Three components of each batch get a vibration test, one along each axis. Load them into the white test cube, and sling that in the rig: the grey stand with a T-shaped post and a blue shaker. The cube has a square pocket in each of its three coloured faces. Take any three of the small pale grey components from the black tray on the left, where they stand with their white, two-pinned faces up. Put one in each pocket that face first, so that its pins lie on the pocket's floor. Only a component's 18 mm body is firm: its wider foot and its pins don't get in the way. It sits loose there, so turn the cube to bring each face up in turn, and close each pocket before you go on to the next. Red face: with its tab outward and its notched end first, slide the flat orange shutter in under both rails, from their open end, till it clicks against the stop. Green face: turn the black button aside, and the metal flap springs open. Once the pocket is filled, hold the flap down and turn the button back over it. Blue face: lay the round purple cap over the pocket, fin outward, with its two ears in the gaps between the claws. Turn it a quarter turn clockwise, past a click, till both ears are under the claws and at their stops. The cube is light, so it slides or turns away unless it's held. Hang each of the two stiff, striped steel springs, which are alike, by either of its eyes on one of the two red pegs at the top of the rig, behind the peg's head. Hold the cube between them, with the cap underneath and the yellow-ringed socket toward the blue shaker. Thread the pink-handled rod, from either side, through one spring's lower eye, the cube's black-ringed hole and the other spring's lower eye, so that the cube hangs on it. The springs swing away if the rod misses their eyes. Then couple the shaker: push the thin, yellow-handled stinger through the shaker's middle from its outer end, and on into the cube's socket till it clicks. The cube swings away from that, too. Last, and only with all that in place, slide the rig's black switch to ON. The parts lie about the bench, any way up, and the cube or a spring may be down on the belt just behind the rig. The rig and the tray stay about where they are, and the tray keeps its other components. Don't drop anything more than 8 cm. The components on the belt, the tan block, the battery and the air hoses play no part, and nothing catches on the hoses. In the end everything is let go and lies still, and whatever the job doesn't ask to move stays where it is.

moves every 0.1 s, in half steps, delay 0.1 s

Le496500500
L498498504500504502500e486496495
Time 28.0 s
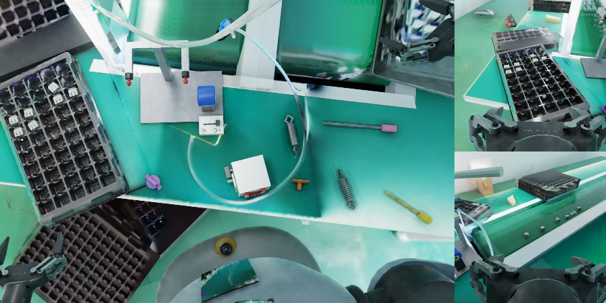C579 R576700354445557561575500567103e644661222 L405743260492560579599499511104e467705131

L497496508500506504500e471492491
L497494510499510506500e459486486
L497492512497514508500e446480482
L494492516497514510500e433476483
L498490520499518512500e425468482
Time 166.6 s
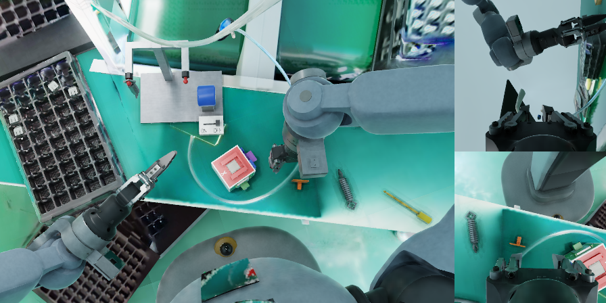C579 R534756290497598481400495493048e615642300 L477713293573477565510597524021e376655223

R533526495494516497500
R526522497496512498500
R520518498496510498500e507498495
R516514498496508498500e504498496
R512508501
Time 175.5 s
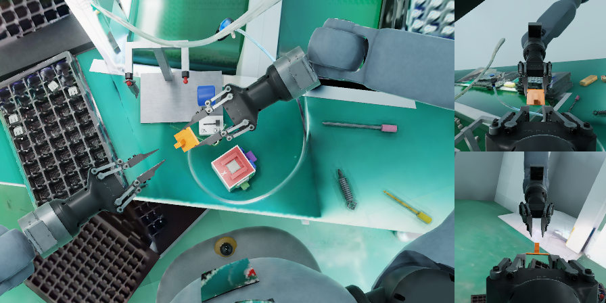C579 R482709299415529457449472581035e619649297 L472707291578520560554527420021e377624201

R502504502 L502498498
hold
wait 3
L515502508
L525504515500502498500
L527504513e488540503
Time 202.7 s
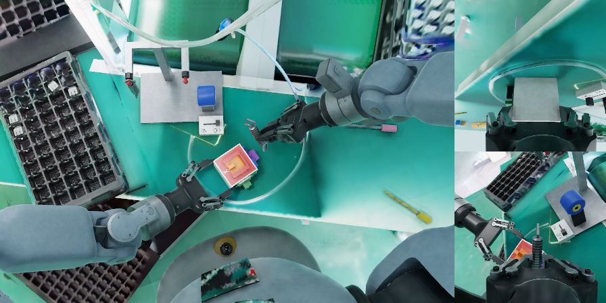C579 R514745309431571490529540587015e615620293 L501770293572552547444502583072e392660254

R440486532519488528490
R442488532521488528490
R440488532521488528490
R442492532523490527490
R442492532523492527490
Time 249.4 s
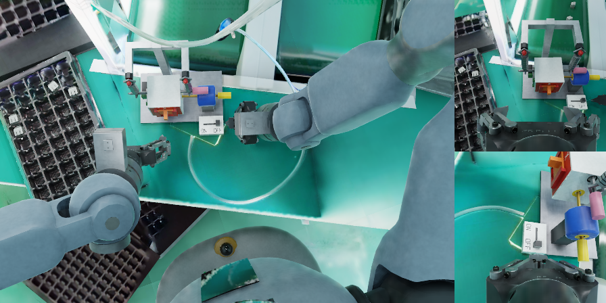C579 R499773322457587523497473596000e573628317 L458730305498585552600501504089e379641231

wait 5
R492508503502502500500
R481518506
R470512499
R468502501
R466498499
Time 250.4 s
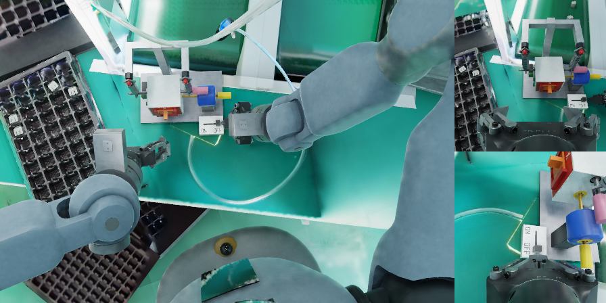C579 R495775323458587524498473596000e570630318 L458730305497585552600501504089e379641231

R464498498
R468498499
R472498499
R476498498
R476498498
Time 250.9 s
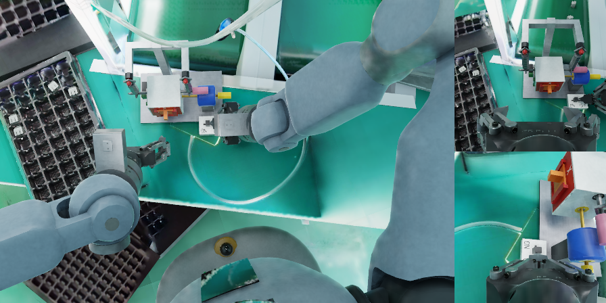C579 R489775323458587524498473596000e567631319 L458730305497585552600501504089e379641231

R496492498
R515484495
R531464491500500502514
R542450484500500500510
R546434479500500500523
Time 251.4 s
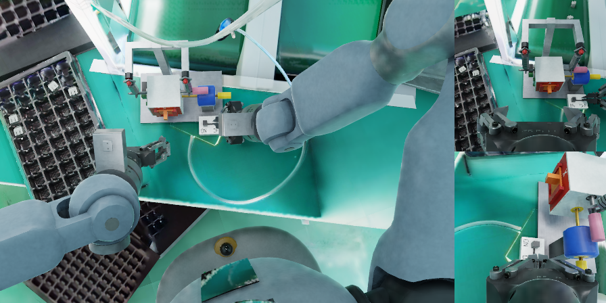C579 R494769322457587525498472596009e571626316 L458730305497585552600501504089e379641231

R549426475498498500516e574438461
R536446480498498500515e560456468
R519468488500500500507
R509486491
R503494494
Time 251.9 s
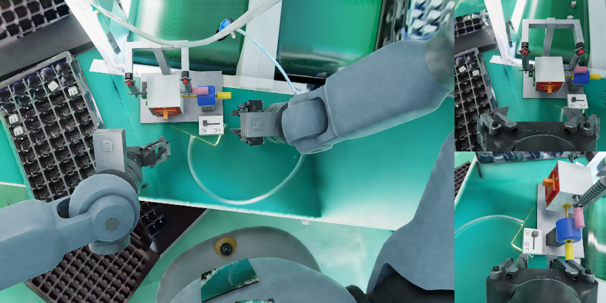C579 R502757319457587524498472596029e582616311 L458730305497585552600501504089e379641231

hold
hold
hold
hold
hold
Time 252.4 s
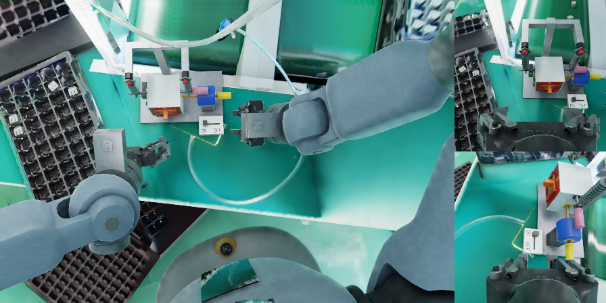C579 R502757319457587524498472596029e583616310 L458730305497585552600501504089e379641231

hold
hold
hold
hold
hold
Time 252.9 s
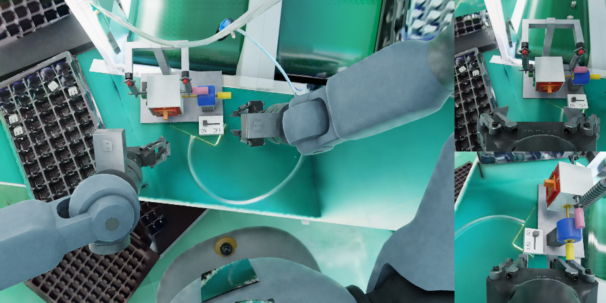C579 R502757318457587524498472596029e583616310 L458730305497585552600501504089e379641231

hold
hold
hold
hold
hold
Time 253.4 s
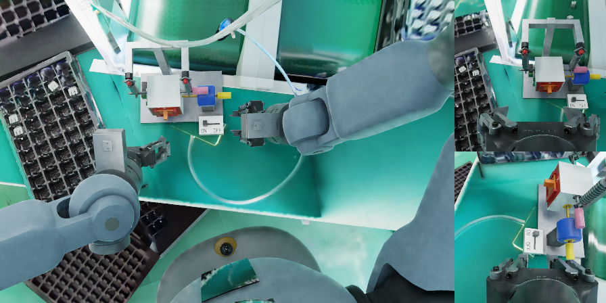C579 R502757318457587524498472596029e583616310 L458730305497585552600501504089e379641231

done
